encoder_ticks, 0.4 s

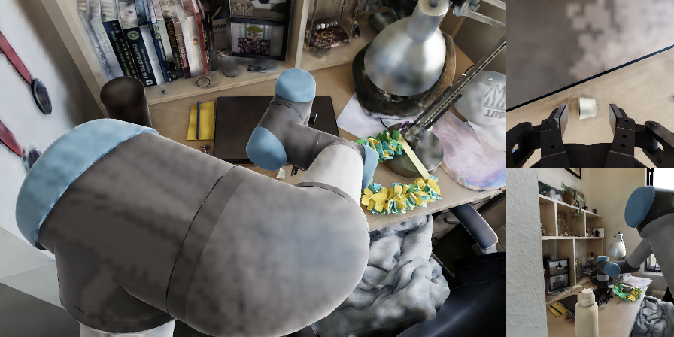R joints -183 -58 99 -131 -90 -4, 630 100 45, 0 0 -100, 2 -100 0, 46. Camera 154 1 787, 50 20 -84, 37 -93 0
-36,1386,3172,558,1027,1997,46

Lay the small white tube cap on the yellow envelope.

-36,1402,3178,538,1027,1997,46
